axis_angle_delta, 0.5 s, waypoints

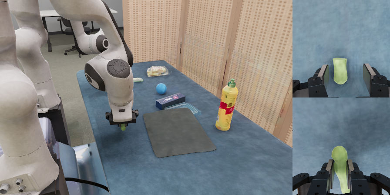R 328 -112 50, 9 41 -91, -98 19 -1, 16. L 366 242 36, 0 -23 -97, -100 0 0, 44. Camera 184 -825 573, 29 83 -48, 94 -33 0

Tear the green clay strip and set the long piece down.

right position: -0.1 -0.6 -2.3; rotation: 0.32 0.08 0.94 2.2; gripper: 0.0
left position: 0.2 0.3 -1.1; rotation: 0.76 -0.06 0.65 1.4; gripper: 4.4
